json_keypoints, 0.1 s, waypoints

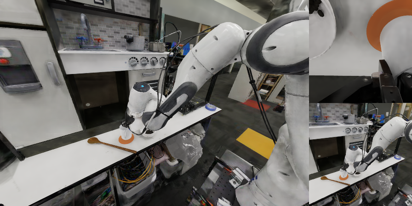R 638 235 92, 40 0 -92, 9 100 4, 8. Camera 153 465 558, 66 -58 -48, -64 -77 5
{"arm": {"points": [589.4, 234.3, 202.1, 636.4, 221.1, 91.6, 638.8, 248.4, 92.8]}}

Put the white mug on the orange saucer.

{"arm": {"points": [593.2, 234.7, 186.3, 640.0, 225.2, 75.8, 641.7, 245.1, 76.6]}}
